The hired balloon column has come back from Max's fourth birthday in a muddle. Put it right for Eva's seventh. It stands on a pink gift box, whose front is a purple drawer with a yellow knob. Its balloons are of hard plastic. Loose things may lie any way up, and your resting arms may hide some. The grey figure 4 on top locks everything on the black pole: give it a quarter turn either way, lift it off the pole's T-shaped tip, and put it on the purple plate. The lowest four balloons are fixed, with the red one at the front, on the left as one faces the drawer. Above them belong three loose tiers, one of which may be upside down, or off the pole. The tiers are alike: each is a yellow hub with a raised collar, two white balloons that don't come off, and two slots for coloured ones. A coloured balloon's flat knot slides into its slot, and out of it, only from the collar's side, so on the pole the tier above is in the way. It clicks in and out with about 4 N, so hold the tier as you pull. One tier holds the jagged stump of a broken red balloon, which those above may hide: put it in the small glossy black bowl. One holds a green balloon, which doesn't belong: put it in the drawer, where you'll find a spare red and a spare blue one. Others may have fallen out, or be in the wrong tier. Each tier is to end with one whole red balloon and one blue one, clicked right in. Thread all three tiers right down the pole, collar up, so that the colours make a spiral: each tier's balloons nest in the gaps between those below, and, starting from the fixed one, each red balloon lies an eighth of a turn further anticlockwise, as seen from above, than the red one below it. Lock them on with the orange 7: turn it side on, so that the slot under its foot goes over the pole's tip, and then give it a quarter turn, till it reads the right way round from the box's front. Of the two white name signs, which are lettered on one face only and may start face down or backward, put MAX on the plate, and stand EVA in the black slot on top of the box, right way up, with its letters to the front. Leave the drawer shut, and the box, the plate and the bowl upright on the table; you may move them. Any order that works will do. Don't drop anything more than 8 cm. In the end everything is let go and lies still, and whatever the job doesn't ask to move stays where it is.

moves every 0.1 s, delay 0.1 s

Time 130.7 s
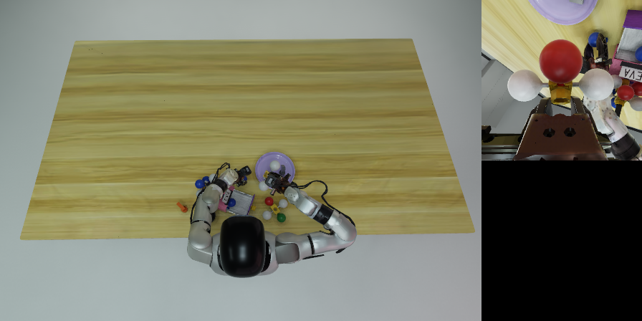C569 R524745325451561562451540422022e579710267 L501803340537590522449500586039e469733297

L497503498
L497503498
L497503498
L498503498
L498503498
L498503498
L498503498
L498497498
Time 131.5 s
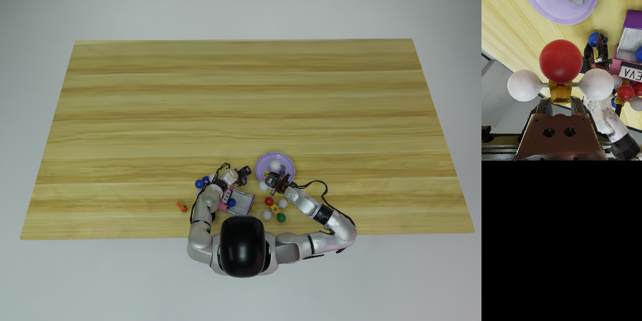C569 R524745325451561562451540422022e579710267 L501803340537590522449499586039e468732297

L498491498
L502482496498499499490
L508474499499499495490
L513459500499494487490
L515448500499488480490
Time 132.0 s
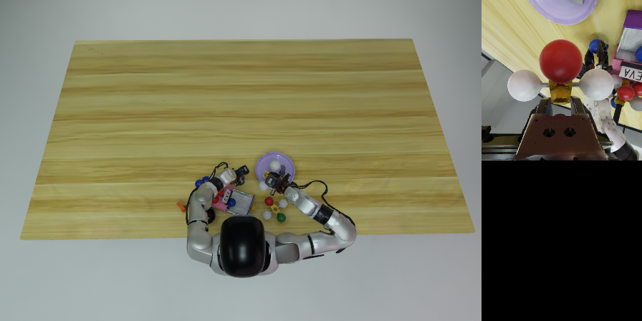C569 R524745325451561562451540422022e579710267 L497797339536591523446501584039e459729298

L520433500499480470490
L527423500499476463490
L528421500499474459490
L528421502500473457490
L525424504501471457490e484524473
